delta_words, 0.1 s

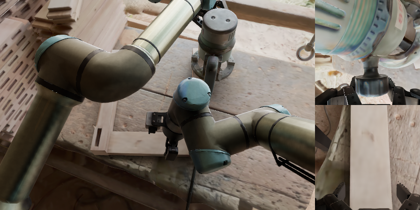R -23 726 301, -22 97 7, 7 -6 100, 88. L 186 626 706, 60 72 -34, -68 68 25, 53. Camera 768, -7 85 52, 100 8 0

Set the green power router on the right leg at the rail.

R left 1 down 3 L left 1 up 3 away 2 tipaway 0 close 40
